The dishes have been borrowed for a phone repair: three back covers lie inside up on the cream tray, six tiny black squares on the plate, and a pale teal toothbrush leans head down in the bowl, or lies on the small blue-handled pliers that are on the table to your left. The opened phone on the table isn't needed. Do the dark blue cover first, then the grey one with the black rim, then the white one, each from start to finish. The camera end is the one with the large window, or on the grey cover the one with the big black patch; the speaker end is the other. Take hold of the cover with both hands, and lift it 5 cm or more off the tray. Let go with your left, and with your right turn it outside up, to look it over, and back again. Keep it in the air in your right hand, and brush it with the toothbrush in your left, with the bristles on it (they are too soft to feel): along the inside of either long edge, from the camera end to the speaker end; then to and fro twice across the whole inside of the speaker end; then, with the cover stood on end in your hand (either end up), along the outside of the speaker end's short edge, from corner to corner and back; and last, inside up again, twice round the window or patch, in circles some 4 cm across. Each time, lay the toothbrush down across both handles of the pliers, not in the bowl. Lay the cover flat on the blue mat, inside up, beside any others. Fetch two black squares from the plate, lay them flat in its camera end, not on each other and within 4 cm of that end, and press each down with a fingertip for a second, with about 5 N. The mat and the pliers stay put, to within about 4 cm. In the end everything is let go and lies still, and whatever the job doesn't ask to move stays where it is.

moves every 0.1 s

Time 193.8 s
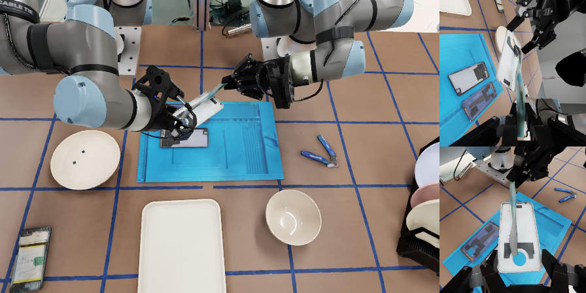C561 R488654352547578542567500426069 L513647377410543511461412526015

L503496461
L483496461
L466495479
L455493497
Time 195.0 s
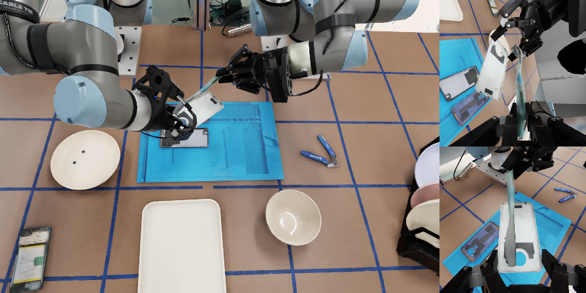C561 R488654352547578542567500426069 L508639376410543511461412526015

hold
hold
L508500499497500499490
L517500498495500497490
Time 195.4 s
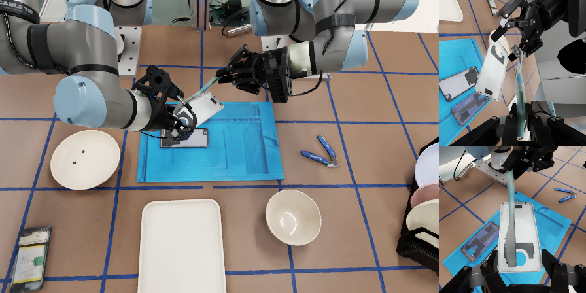C561 R488654352547578543567500426069 L508639375410543511461412527015

L543505495488500492490
L566509494482501488490
R499504499499502500490 L592523491475501482490
R497508499499505500490 L611536489469502478490
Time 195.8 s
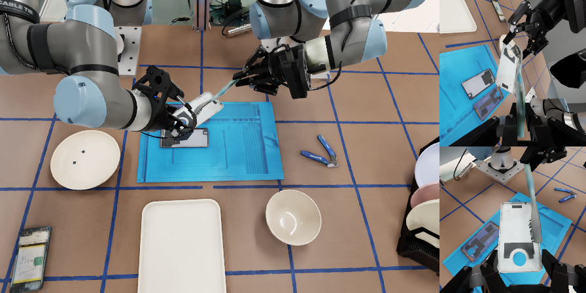C561 R488654352547578542567500426069 L522641374415552505453420538015

R493520496499512500490 L623553488466503476490
R489531494499518500490 L629566487463503474490
R485544491500525500490 L631576487462503473490
R481554490500531500490 L632581488462503472490
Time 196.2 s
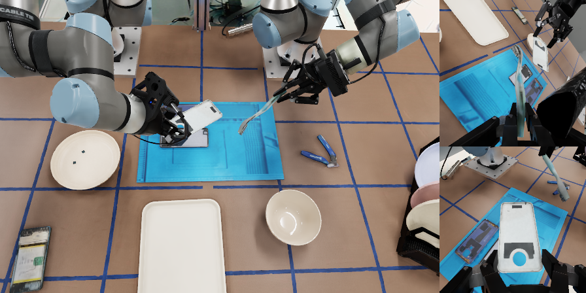C561 R486661351552578535557500418069 L552655371428569488439447559015

R479561489500535500490 L632584488462503472490
R477565488499537500490 L631584488462503472490
R477565489499537500490 L622584490466502475490
R476565489499536500490 L613583491470502477490
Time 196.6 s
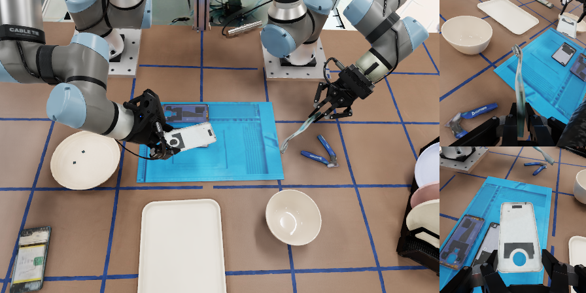C561 R481676347560578518530499405069 L584676368445577467432483572015

R478560490499530499490 L591578494478502483490
R479556491500525499490 L573573496484501488490
R482549493500517499490 L550561498491501493490
R484543494500511500490 L533551499495500496490
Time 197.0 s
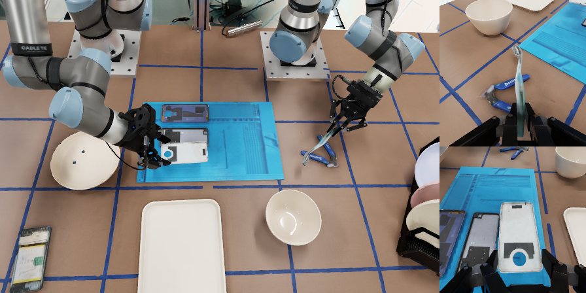C561 R476690345563578505509499400069 L603693368454577456432502573015

R487536495500506500490 L519536500497500498490
R489531496500503500490 L510525501
R492525497 L505515501
R495520498 L502508501
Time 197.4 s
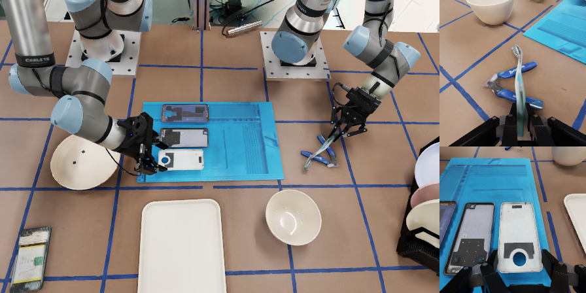C561 R474697344563578502505499400069 L606700368455577454432504573015

R497515499 L501504501500500500518
R498512499 L500502500500500500518
R499509499 L500500500500500500518
R499507499 L500498500500500500518
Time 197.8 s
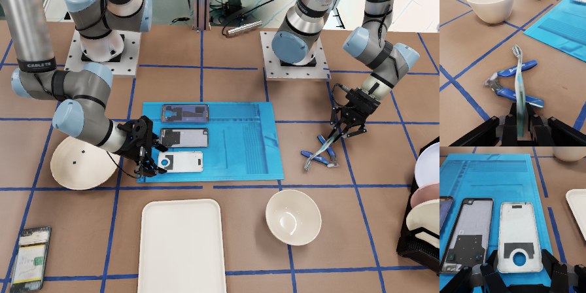C561 R473700344563578502505499400069 L607701368455577454432504573024

R499505500 L500489501500500500517
R499503500 L501481502
R499502500500500500514 L503465503
R499501499500500500511 L505452504
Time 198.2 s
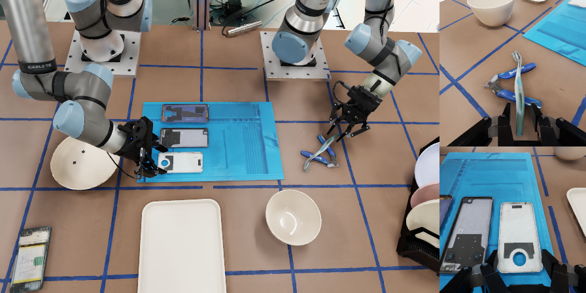C561 R473701344563578502505499400069 L607697368455577454432504573033

R500499499500500500511 L508437506500500500540
R500496500500500500511 L510426509500500500540
R496486500499498501511 L511422510500500500540
R492475500498495502500 L511421511500500500540
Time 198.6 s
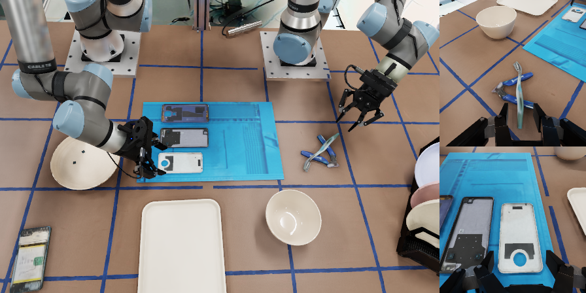C561 R473701344563578503505499400080 L609681370455577454432504573049

R478463500494486504500 L509434510500500500540
R467454500491477507500 L506447508500500500532
R447456501486462511460 L504465506500500499516
R432461502482449515460 L502479504500500499516
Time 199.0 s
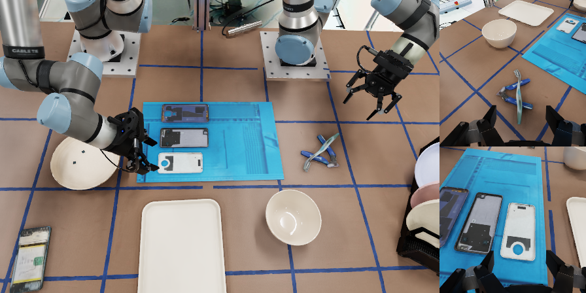C561 R466692344558581508523493403080 L611668372455577454432504573080

R415473503477435518460 L501488502500500499512
R404484504474425521490 L500493501
R396492504472418523460 L500496501
R392497503471414525461 L500497500
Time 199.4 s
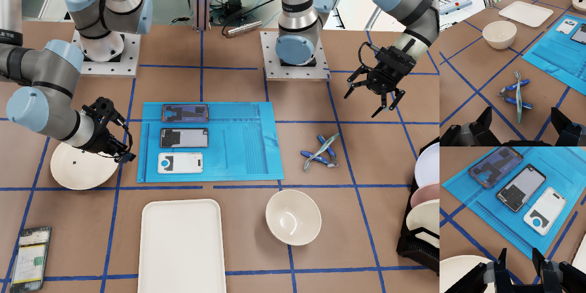C561 R445688344537592516573483434040 L611666372455577454432504573088

R389501502471414525476
R388503501471415525477
R396506501476427521481
R404508501480439518492
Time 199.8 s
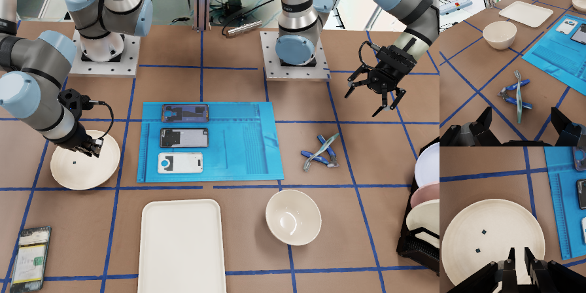C561 R420689343511599508599490496017 L611666372456577454432505573088

R423508501486457513500
R443508501491473509500
R464505501495485505500
R479503501498493503500
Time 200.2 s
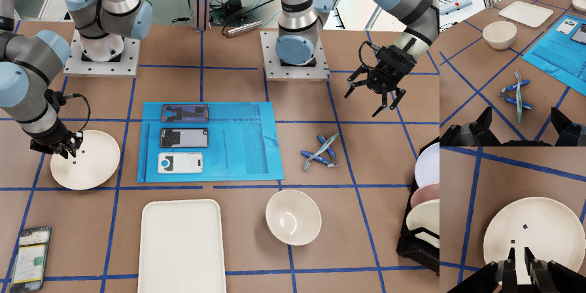C561 R405691343501600501597499525017 L611666372456577454432504573088

R489501501499497502500
R495500500
R497499500
hold
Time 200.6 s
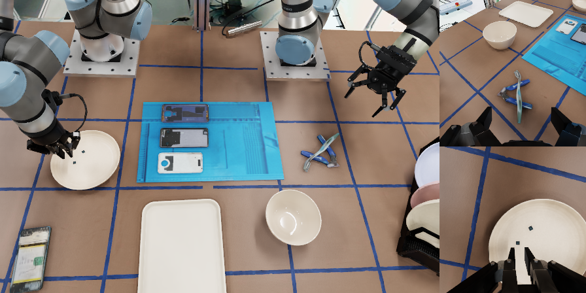C561 R403691343500600500596500527017 L611666372456577454432505573088

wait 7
R501504500
R501507500
R501516500
R501524500500501499500
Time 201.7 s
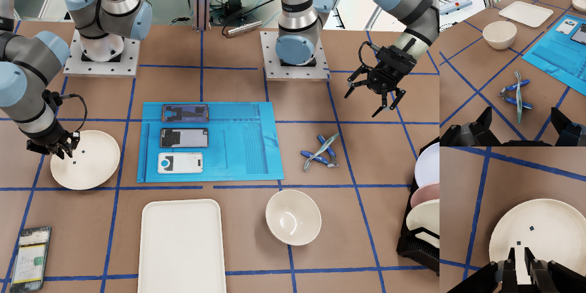C561 R403692342500600500596501527017 L611666372456577454432504573088

R501530500500502499500
R501533500
R500529500
R500524500
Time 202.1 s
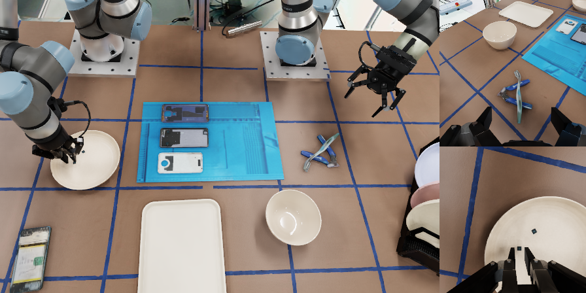C561 R403699342500600499597500525017 L611666372455577454432504573088

R500517500
R500512501
R501507501
R501505501
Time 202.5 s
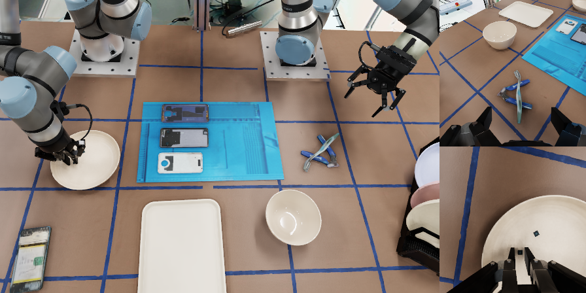C561 R403702342500600499597500525017 L611666372455577454432504573088

R501503500
R500502500
R500502500500500500483
R500501500500500500483
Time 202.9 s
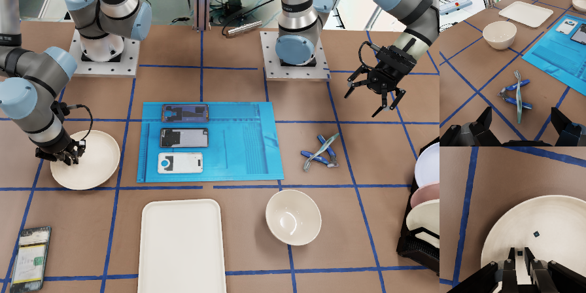C561 R403702342500600500597500525017 L611666372455577454432504573088

R500500500500500500483
hold
R501498500500500500489
R501497500500500500494
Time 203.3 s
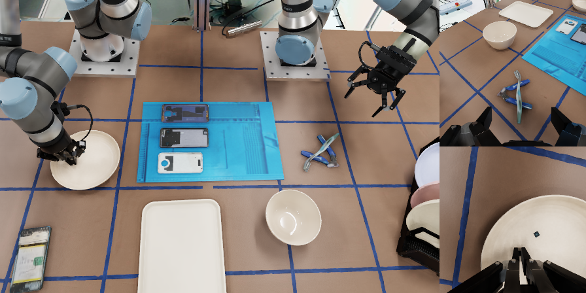C561 R403703342500600500597500525007 L611666372455577454432504573088

R505487500500500500494
R510477499500500500494
R525467497500502501494
R539460496
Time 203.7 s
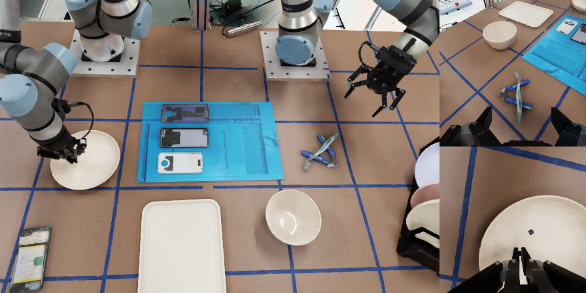C561 R406699343500600500597500524007 L611666372455577454432504573088

R560465494500505501494
R576471493500507500494
R591480492500509500494
R601487491499510500494
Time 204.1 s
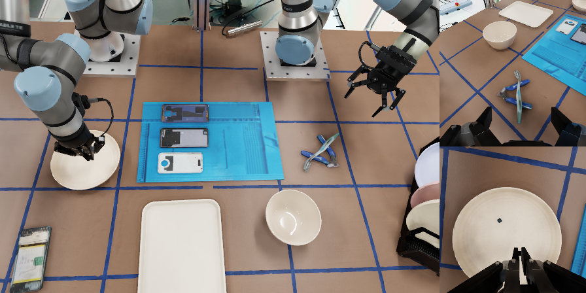C561 R422692342500600500598500519007 L611666372455577454432504573088

R607492491499511500494
R610497491500511500494
R607502492500510500494
R603506492500509500494
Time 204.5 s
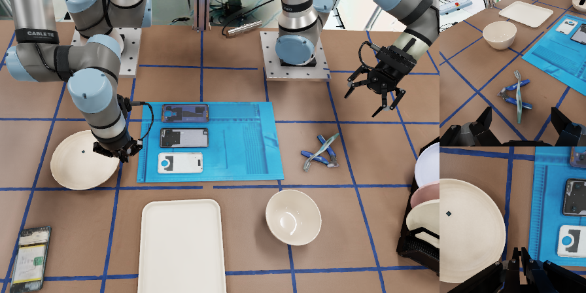C561 R448691340500600500599500510007 L611666372455577454432504573088

R590511494500507500494
R579515495500505500494
R560514496500503500494
R544513496
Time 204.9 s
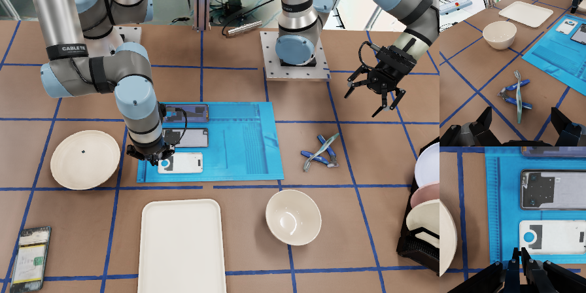C561 R467694340500600500600500506007 L611666372455577454432504573088

R528509497
R516505498
R508502499
R504500499
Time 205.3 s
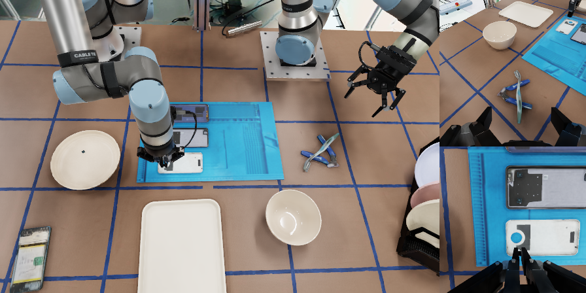C561 R472696340500600500600500505007 L611666372455577454432504573088

R502500499
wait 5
R500502500
R500505500
R499510500
R499515500
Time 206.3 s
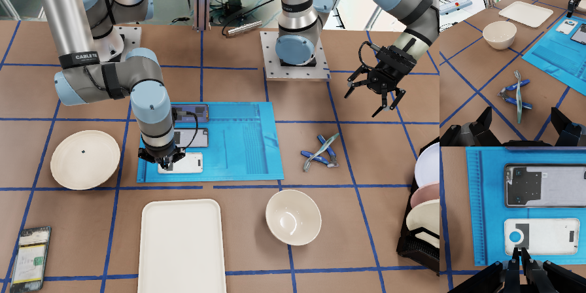C561 R473697339500600500600500505007 L611666372455577454432504573088

R499517500
R499518500
R499514500
R499511501
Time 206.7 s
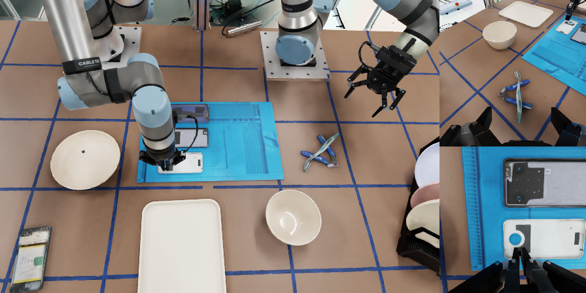C561 R473700339500600500600500505007 L611666372455577454432504573088

R498507501
R498504501
R498503501500500500514
R499502501500500500511
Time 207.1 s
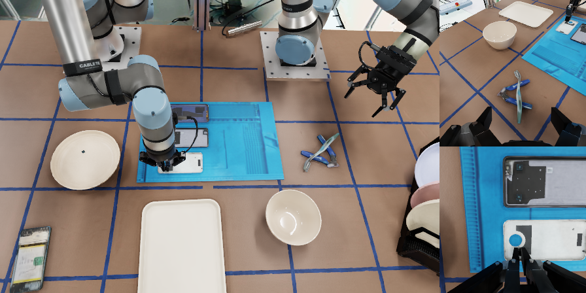C561 R473701339500600500600500505007 L611666372456577454432504573088

R499501501500500500511
R499501501500500500511
R499498501500500500508
R499496500
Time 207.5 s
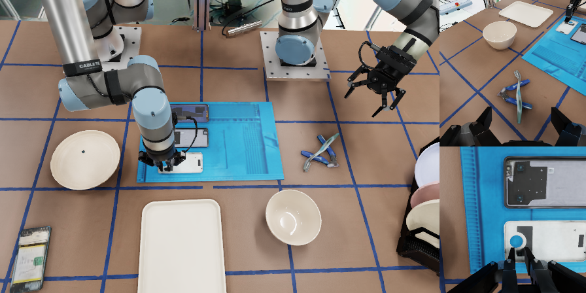C561 R472702339500600500600500505017 L611666372456577454432504573088

R492486502
R485476503
R467467507500505500500
R452462511500510500500
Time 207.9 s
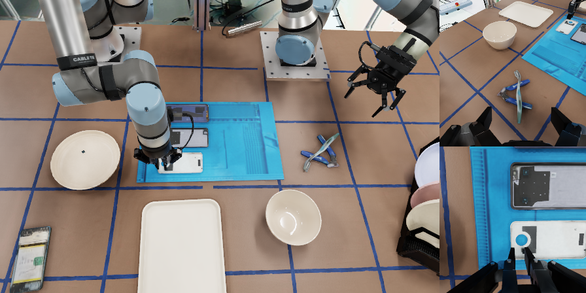C561 R469698340500600500600500504017 L611666372456577454432504573088

R432466516500522500500
R417472520500531500500
R405481523500542500500
R397488525500549500500
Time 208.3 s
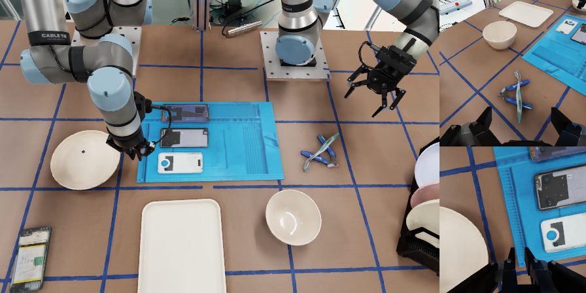C561 R450691343500600500598500481017 L611666372456577454432504573088

R393493527500552500500
R392496527500552500500
R401499525499545500500
R410501523499537500500
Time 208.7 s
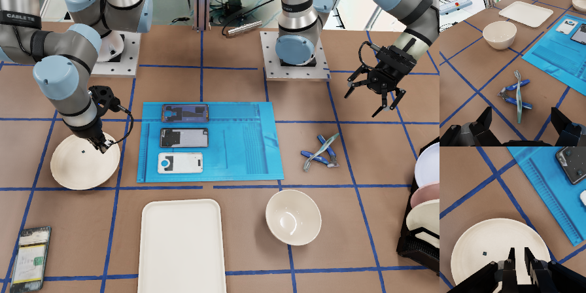C561 R424690348500600500582500443017 L611666372456577454432504573088

R430502517499526500500
R448503513500516500500
R467502508500509500500
R481501504500505500500
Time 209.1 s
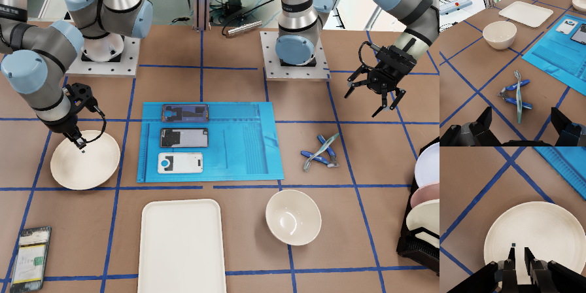C561 R410691352500600500571500430017 L611666372456577454432504573088

R491500502
R496499500
R498498500
R499498499
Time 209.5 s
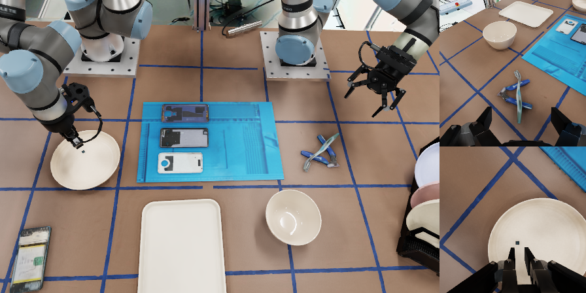C561 R408691352500600500570500429017 L611666372456577454432504573088

R500498499
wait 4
R501503500
R501506500
R500515500
R500524501500499500500
R500531501
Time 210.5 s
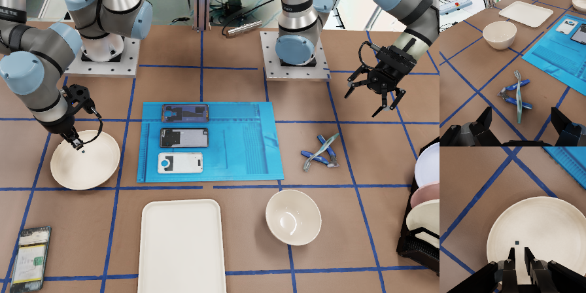C561 R408693351500600500570500429017 L611666372456577454432504573088

R500534502
R500530502
R500525502
R500518502
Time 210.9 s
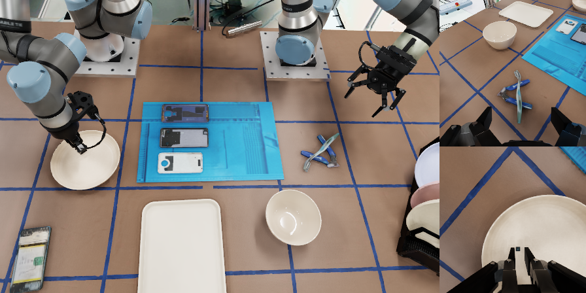C561 R408700351500600499570500429017 L611666372456577454432504573088

R500512501
R500508501
R500505501
R500504501
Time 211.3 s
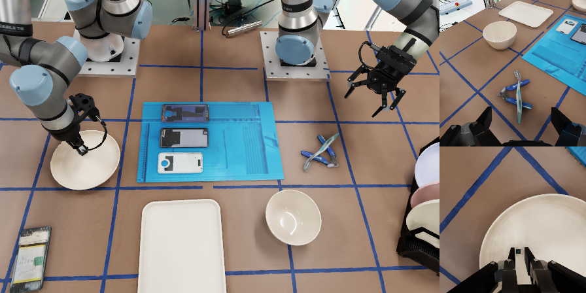C561 R408702351500600499570500429017 L611666372456577454432504573088

R500503502
R500502501500499500483
R500501501500499500483
R500501501500500500483
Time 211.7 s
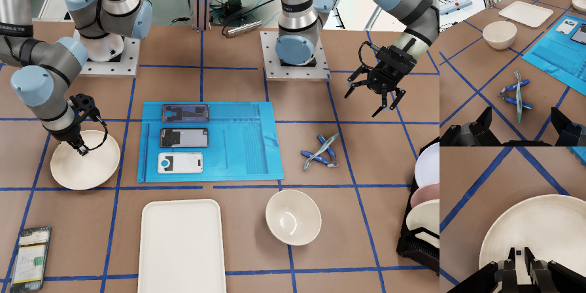C561 R408702352500600500571500429014 L611666372456577454432504573088

hold
R500498500500500500490
R501496500500500500494
R507485499500499500494
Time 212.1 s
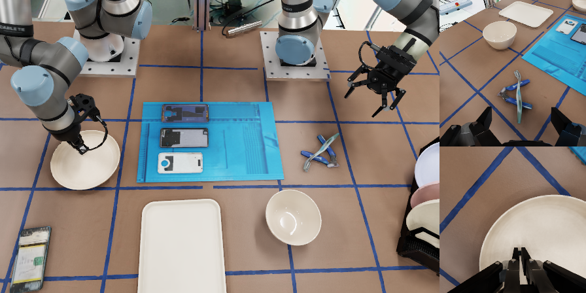C561 R408703352500600500571500430007 L611666372456577454432504573088

R512474499500499500494
R531465496500492500494
R547459495500485500494
R571465493500472500494
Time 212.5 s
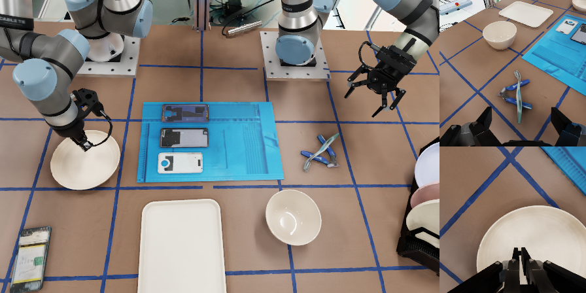C561 R414696352500600500575500434007 L611666372456577454432504573088

R589473492500462500494
R604482491500453500494
R614489490499447500494
R615497491500448500494
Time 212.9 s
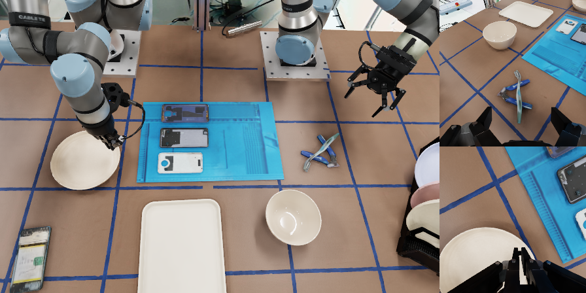C561 R437691350500600500593500464007 L611666372456577454432504573088

R614503491500451500494
R601509492500461500494
R589514493500471500494
R568515495500482500494
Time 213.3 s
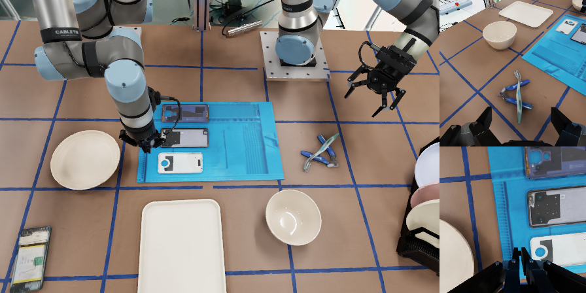C561 R462693349500600500600500498007 L611666372456577454432504573088

R550513496499489500494
R532509498499494500494
R519505498
R510502499
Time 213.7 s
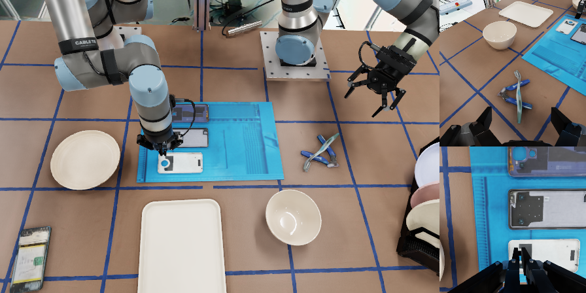C561 R471696349500600500600500505007 L611666372456577454432504573088

R505501499
R503500499
R502499499
R502499499
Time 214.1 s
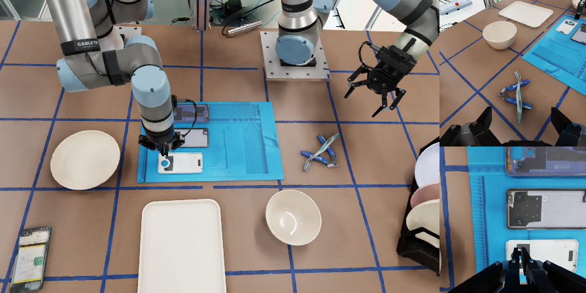C561 R472696349500600500600500505007 L611666372456577454432504573088

hold
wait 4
R499503500
R499505500
R499511500
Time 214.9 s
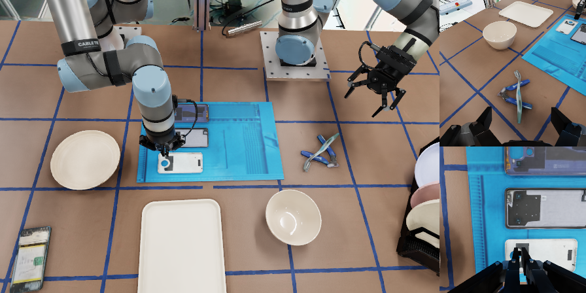C561 R472696349500600499600500505007 L611666372456577454432504573088

R499515500
R499517501
R499517501
R499514501
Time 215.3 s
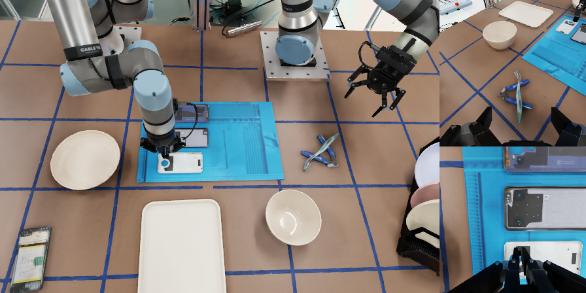C561 R472700349500600499600500505007 L611666372456577454432504573088

R499511501
R499507501
R499504500
R499502500500500500514
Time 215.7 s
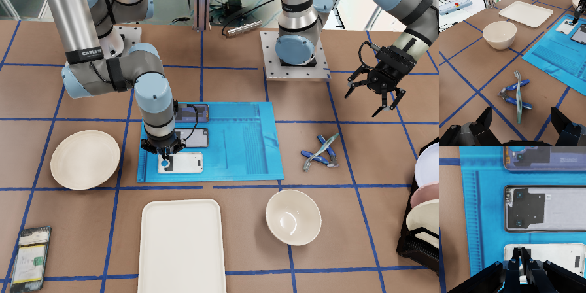C561 R472701349500600499600500505007 L611666372456577454432504573088

R499502500500500500511
R499501500500500500511
R499501500501500500511
R499495500501500500508
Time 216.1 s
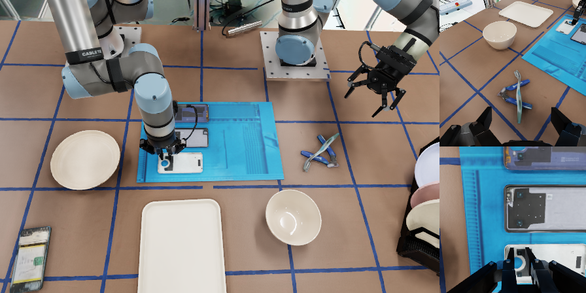C561 R472702349500600499600500505018 L611666372456577454432504573088

R500488500
R506488500
R512489499
R513494499
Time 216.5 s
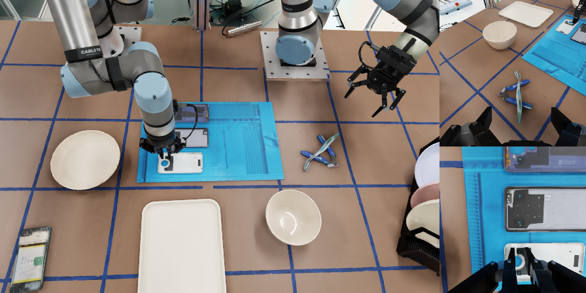C561 R473700349500600500600500505017 L611666372456577454432504573088

R513499500
R509502500
R506505500
R504504500
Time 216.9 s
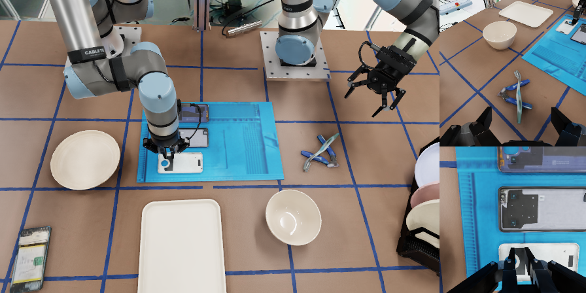C561 R475700349500600500600500505017 L611666372456577454432504573088

R503504499
R502503500
R502503500
R501502500
